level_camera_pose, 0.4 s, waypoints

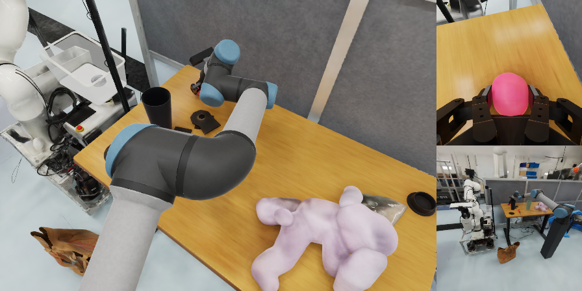R -70 738 842, -34 85 41, 77 0 64, 45. Camera 760, 0 80 60, 100 1 0
R482685461466585541577500564045

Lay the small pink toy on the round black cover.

R482678460466585540576500565005
